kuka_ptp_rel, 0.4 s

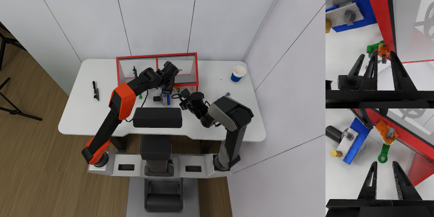R joints 35 108 -22 -58 -7 -12, 331 -119 83, 80 42 -43, 56 -78 27, 27. L joints -49 138 -135 55 3 -122, 363 -64 132, 42 -32 -85, 86 -18 49, 21. Camera -194 -37 892, 48 3 -87, 4 -100 -2

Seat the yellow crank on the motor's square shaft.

R: PTP_REL {A1 -0.77, A2 -4.33, A3 5.30, A4 1.92, A5 -5.07, A6 4.88}
R: GRIP(25.7)
L: PTP_REL {A1 4.21, A2 -6.89, A3 7.75, A4 -1.12, A5 0.27, A6 10.37}
L: GRIP(20.4)
